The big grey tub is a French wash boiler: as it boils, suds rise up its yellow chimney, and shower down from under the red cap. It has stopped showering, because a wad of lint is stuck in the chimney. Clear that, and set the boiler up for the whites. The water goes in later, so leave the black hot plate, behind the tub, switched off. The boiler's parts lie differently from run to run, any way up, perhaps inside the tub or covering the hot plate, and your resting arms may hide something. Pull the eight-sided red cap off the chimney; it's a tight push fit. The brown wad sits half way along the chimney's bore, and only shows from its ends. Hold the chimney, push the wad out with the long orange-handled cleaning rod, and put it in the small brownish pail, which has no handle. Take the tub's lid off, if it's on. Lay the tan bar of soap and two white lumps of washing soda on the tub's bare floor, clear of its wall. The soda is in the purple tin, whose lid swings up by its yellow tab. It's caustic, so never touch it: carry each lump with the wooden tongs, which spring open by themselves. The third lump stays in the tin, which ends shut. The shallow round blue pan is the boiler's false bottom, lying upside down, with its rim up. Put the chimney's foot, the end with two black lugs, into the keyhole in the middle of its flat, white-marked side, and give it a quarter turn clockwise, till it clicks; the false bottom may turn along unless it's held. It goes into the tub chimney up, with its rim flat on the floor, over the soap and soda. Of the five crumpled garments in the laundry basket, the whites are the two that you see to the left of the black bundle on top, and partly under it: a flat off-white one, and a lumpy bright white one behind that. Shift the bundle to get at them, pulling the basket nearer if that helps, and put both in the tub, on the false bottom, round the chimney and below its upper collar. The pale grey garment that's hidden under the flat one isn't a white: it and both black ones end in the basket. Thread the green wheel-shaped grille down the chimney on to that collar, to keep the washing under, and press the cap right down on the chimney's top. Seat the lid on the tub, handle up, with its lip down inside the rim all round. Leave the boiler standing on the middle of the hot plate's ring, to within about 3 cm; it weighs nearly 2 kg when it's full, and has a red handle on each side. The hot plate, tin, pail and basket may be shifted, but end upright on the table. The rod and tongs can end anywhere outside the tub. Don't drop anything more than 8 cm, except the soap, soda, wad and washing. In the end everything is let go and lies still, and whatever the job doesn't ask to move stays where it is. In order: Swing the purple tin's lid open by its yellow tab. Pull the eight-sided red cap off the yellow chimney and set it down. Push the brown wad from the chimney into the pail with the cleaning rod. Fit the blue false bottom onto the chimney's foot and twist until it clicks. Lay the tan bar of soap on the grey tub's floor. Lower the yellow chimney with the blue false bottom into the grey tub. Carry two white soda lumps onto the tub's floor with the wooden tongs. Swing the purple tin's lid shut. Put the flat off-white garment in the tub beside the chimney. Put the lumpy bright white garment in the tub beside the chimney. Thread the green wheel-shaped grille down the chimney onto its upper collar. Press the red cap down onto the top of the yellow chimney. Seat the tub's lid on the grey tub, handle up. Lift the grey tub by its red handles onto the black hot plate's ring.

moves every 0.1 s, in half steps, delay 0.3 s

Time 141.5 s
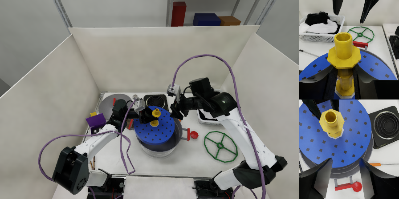C549 R522629343428561533535490593050 L507641344600498505505504400024

R487488473498490496500 L518504499512504503490
R489488475498490496500 L518504501512504503490
R491490476498492496500 L514504503510502503490
R495492478498492496500 L510500505508502504490
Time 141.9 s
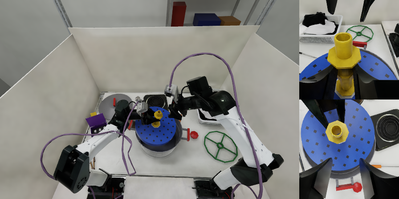C549 R519628342427562530531490595050 L510643342600499501501508400024

R497494480500494496500 L508496506508500502490
R499494482 L506494506508500502490
R499494482 L506494506506500502490
R499494484 L506494506506500502490
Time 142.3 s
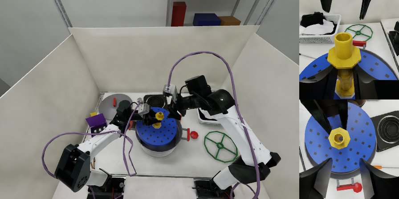C549 R518627341427562529529490595050 L511644342600500500500509400024

R499494486 L504494506
R502496492 L502498504
R502498496
hold
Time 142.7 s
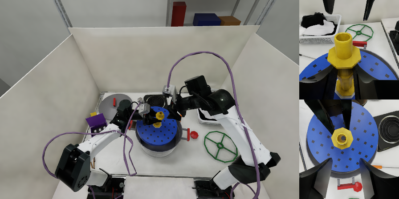C549 R518627339428563528527490596050 L511644342600501499499511401024

hold
hold
hold
hold
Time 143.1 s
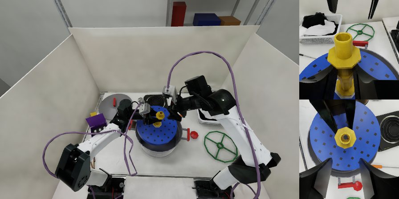C549 R518627338428564527527490596050 L512644342600501500500512401024

R480508505498500502500
R466516510496500502500
R457520512494498504500
R465518516494500504500
R469516518496502504500
R473512513498504506500
R473510511498502506500
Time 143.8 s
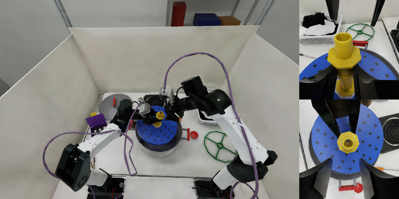C549 R514629338428565524524491597050 L512644342600501500500512401024

R473516511498502504500
R479514511
R479518511
R481520511496504502500
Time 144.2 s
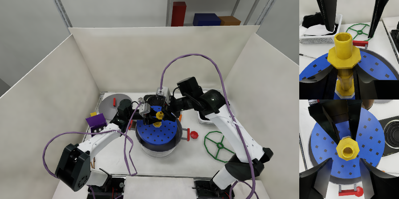C549 R511630340427564524524492597050 L512644342600501500500512401024

R479522513496504502500
R483520513496504502500
R487516511
R490514508
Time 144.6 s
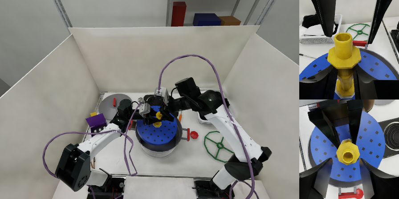C549 R509631340427564524524492597050 L512644342600501500500512401024

R492510508
R492512506
R492510506
R494510506
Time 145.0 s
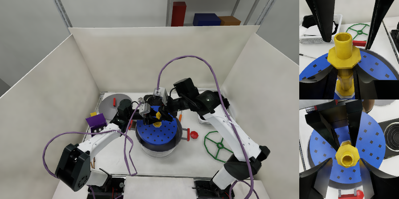C549 R508632341427564524524492597050 L512644342600501500500512401024

R496504504
R496502502
hold
hold
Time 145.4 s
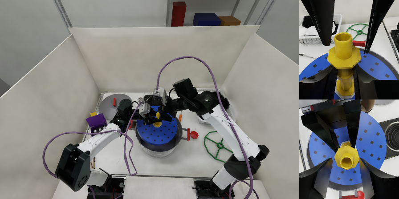C549 R508633341427563524525493597050 L512644342600501500500512401024

hold
hold
hold
R502500500500500500460
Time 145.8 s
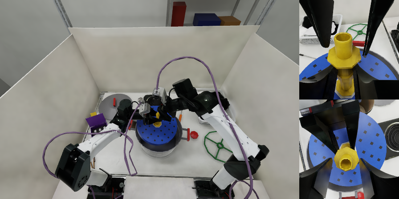C549 R507633342426563524526493596050 L512644342600501500500512401024

R502500500500500500460
R502500500500500500461
R500500496500500500479
R500500498498500500479
R502500498498500500479
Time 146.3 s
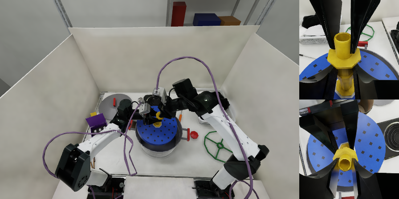C549 R507633342426563525526493596022 L512644342600501499499512401024

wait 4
L500500502500500500521
L500500502500500500521
L500500502500500500519
R498496500 L500508498
R498496502 L500508498
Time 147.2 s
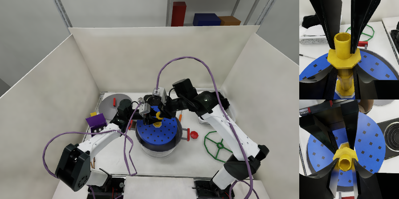C549 R507633342427564524526493596022 L512643342600501500500513401033

R498496502 L500508498
R498496502 L500508498
R498496502 L470508498
R498496502 L440508499
R498496502 L414506498496494502500
R498494502 L396508495492490502500
R500492500 L401520491488488505500
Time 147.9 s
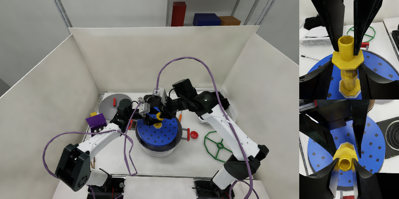C549 R508634341427564524526495596022 L511642343600500500500514401043

R498488500 L407536485478484507516
R498488502506498504490 L411552485468476508516
R498488500504498504490 L425558484466478508512
R498488500 L423562480464472508500
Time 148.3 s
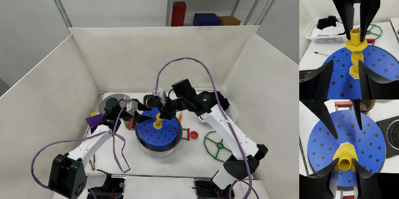C549 R508635341428565523526495596022 L497636345600498507508520402045

R498488500 L421566480460466506500
R498488502 L433572483460470506500
R514476509504514502490 L429578482460466506500
R529464519502528502490 L427586484458462506500
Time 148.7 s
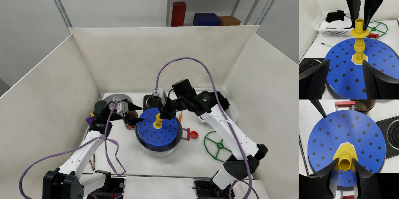C549 R508635341427565523526495596022 L485636344598499520520517403059

R529462519502528502490 L437590487460468504500
R545452524500540504490 L435594485460464504500
R564452529498548502490 L433600483460462504500
R561462523496544500490 L443596485462468504500
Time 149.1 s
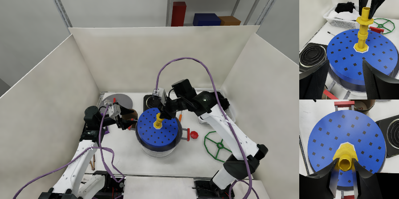C549 R508634342428565525529496596022 L474638342593502536536510407059

R573460522496548500490 L439600483462466504500
R577460520494552502490 L437606481462464502500
R569466515496544502490 L445604485464468502500
R579464518496548502490 L441608483462466502500
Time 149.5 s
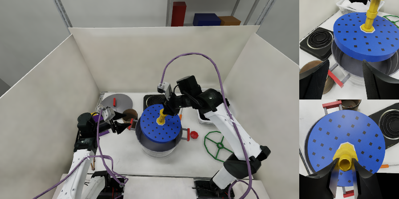C549 R512631346431564534542497591022 L466642340586506551550504414059

R587466518496552502490 L441608481464464502500
R575470512496544502490 L447606485466468500500
R585474516496548500490 L441612481464464500500
R589476517496550500490 L441612481464464500500
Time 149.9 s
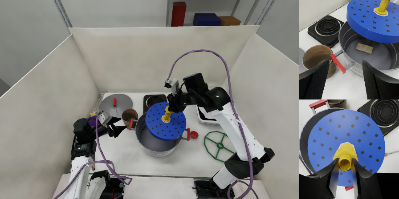C549 R520629349438565543557500582022 L458648339577510563563500422059

R577478514498544500490 L447604483466470500500
R587482516498550500490 L443608479466466500500
R593484515498552498490 L441610477466466500500
R583486512498546498490 L449606479468470500500
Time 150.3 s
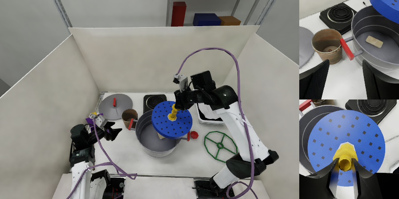C549 R531628353448567553573504568022 L448656338562517576578495437059

R593496513496548498490 L445606475468468500500
R597504515494550496490 L445606475470466500500
R587504512494546496490 L449602473470468498500
R593510511494548494490 L446606471470468498500
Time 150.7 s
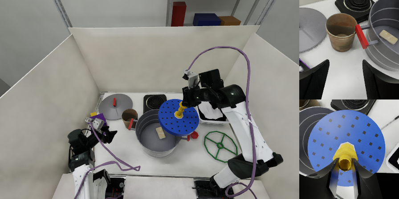C549 R542627357458568560585505553022 L439663337548524584587493452059

R597518509492548492490 L444602469470468498500
R590520507492546492490 L448598469472470497500
R599522509492548490490 L446600465470468498500
R601522509493548490490 L448602463470468496500
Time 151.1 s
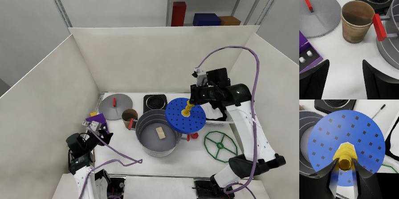C549 R553628360470570565593506536022 L430670336533530590594493468059

R592522507493546490490 L452598462472470495500
R588524506493542488490 L448602457470466496500
R580516506497540488490 L444602453470464496500
R564512505497532490490 L454594454472470495500
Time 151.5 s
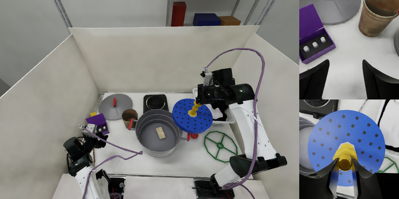C549 R565632363484573566598505519022 L420677334516536592599494485059

R548506504500526492490 L453596450472468493500
R532498502502520494490 L453598446472468493500
R522498501502516494490 L461594450474470493500
R520498501502514494490 L463590448474472493500
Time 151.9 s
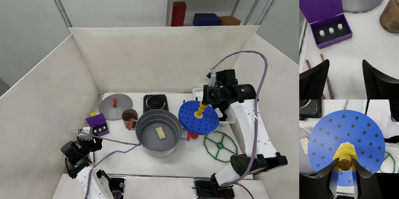C549 R574635364495576565600502506022 L409683330498542591600497504059

R522498501502514494490 L469580451478476495500
R522498501502512494490 L468574454480476495500
R518498501502510494490 L476572455482478495500
R514498501502508496490 L490562466484488493500
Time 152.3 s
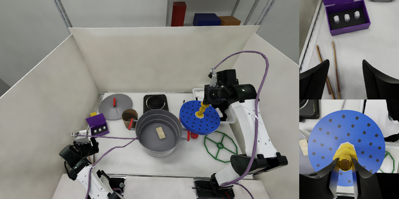C549 R575635364496576565600502503022 L401690325484549586598498520059

R510498499502506498490 L496560468486490493500
R506500500 L498556470486492493500
L500556470488490493500
R500496498 L502556470488492491500
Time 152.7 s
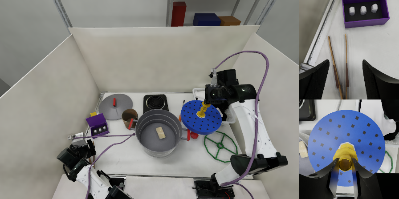C549 R577635364501575566600500499022 L396694321474552581595500530059

R498494498 L505558472488492491500
R498494498 L503556472488492491500
R498496498 L507558474488492491500
L509554476488494491500
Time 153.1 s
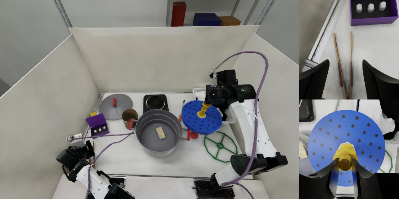C549 R578635364502575566600499498022 L393695319469553579594502535059

L513552477489496489500
L517548481489498489500
L519548481491500488500
L519546483491500488500
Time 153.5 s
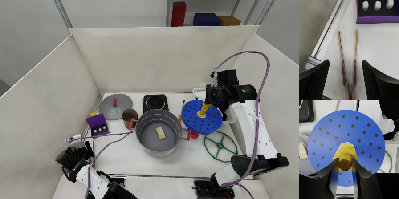C549 R578635364502575566600499498022 L391696317466554577592503538059

L521546485491502488500
L519542487493502488500
L516528491496502492500
L510514495
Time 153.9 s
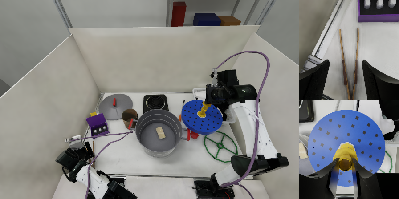C549 R578635364502575566600499498022 L391698317466556576592503539059

L508504500
L506502502
L506500502
L506500502
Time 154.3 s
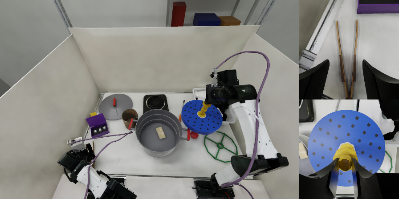C549 R578635364502575566600499498022 L392702315468559574592501539059

L504500502
hold
hold
hold
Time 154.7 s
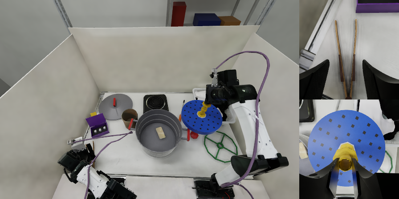C549 R578635364502575566600500498022 L393702315469559574592500539059

L500514500
L498528500
L498540500
L490536505
L484516507502502508500
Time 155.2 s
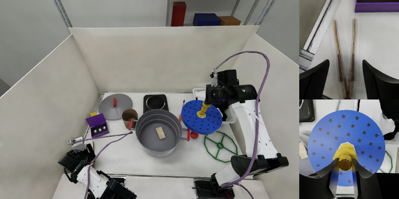C549 R577635364502575566600500498022 L394703315470560574592499538059

L478506509505502512500
L479502511505502512500
L482508507505500512500
L484508507505500510500
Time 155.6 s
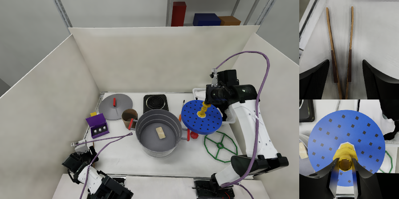C549 R577635364502575566600500498022 L395711314473563573592496538059

L484506507505500510500
L482500507505500510500
L482500507505500510500
L484502507505502510500
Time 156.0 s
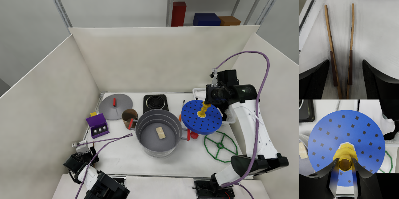C549 R577635364502575566600500498022 L395714314472562573593497538059

L486502505504500508500
L490500503502500506500
L492498500
L496500498
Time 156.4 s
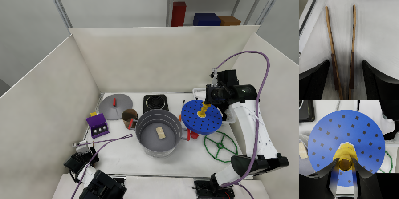C549 R577635364502575566600500498022 L394715315472561574593498537059

L496500498
L496500498
L496500498
L496500498
L496500498
hold
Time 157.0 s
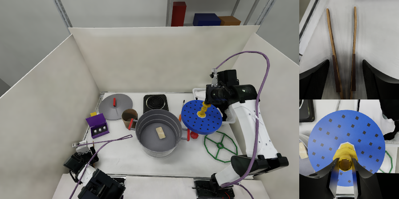C549 R577635364502575566600500498022 L394715315471560575593499537059

L498500500500498502467
L498500500500500502467
L498500500500500500476
hold
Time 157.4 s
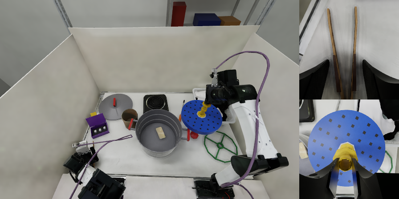C549 R577635364502575566600500498022 L393715315471560575593499537054

hold
hold
L500484500
L500468500
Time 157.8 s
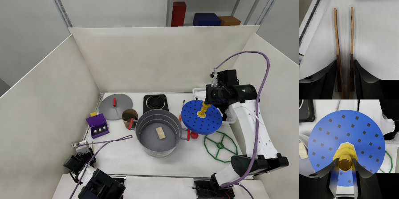C549 R577635364502575566600500498022 L393715315471559575593500537029

L500454500
L494440502
L492440504
L496450502
L500466500
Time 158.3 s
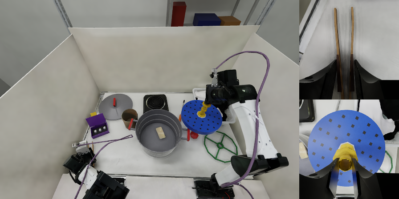C549 R577635364502575566600500498022 L394713315471560575593499537029

L498476502
L494478504
L490476507
L488474507502500506500
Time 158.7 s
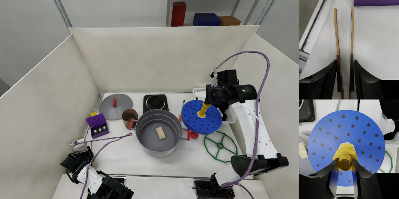C549 R577635364502575566600500498022 L394708315471561574593499537029

L486474507502500506500
L486476507502500506500
L492484504
L498494502
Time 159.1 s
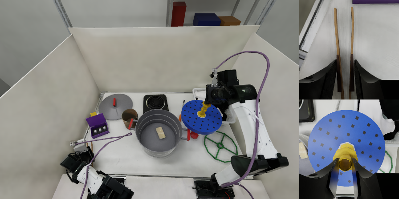C549 R577635364502575566600500498022 L394708314472561574593498537029

hold
hold
hold
hold
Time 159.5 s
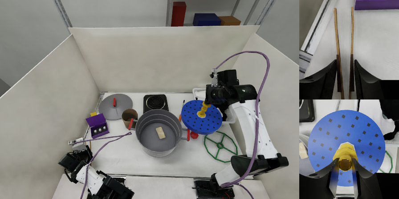C549 R577635364502575566600500498022 L393705315471560575593499537029

L500470500
L500442500
L500406504500500498500
L504394506498500492500
L517420515485502475500
L527448527476502459500
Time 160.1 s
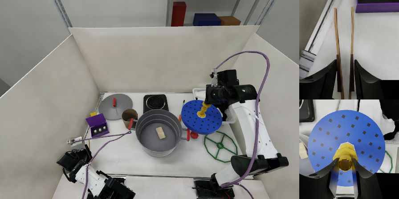C549 R577635364502575566600500498022 L392702315470560574593500538029

L534478536465500450500
L532492538459496448500
L530492541456494454500
L526484545454492462500
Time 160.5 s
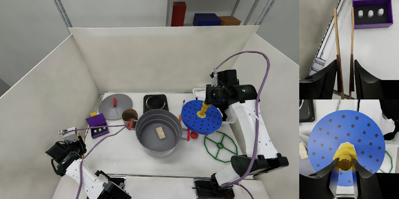C549 R577635364502575566600500498022 L391681321474562574594498534029

L529490549452492468500
L533498548448492471500
L538508548447492477500
L543512550443492481500
